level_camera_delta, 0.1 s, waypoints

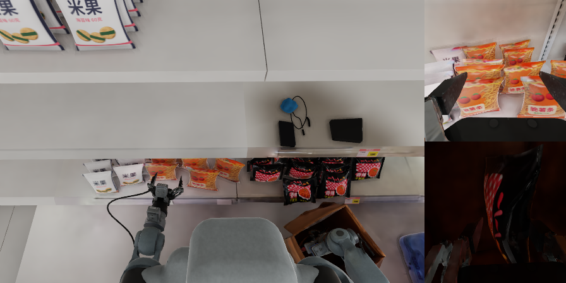R 466 1376 154, -2 99 13, -42 -12 90, 61. L -187 1092 393, 12 30 95, 99 3 -14, 101. Camera 1323, -1 89 45, 100 1 0

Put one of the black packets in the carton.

R500501500501500500505
